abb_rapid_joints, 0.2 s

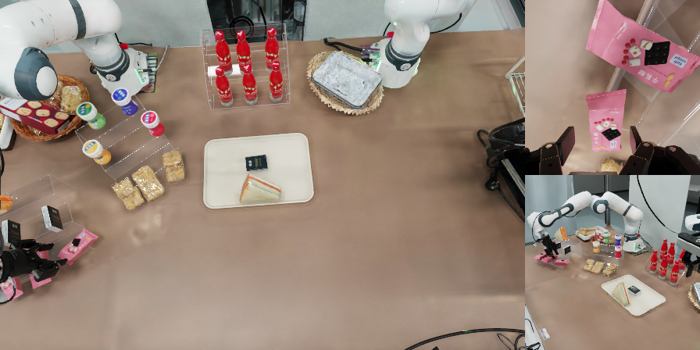R joints -10 57 -5 -56 17 91 27, 674 -100 106, -30 28 -91, -69 -72 1, 66. Camera 842 548 1054, -37 -2 -93, 5 100 -4
MoveAbsJ [-10.5,56.8,-5.1,-55.7,16.9,90.9,27.2], vmax, fine, tool0;
g_MoveTo 66.2;

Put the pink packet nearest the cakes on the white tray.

MoveAbsJ [-10.2,56.9,-5.0,-58.2,17.0,93.7,26.8], vmax, fine, tool0;
g_MoveTo 66.5;
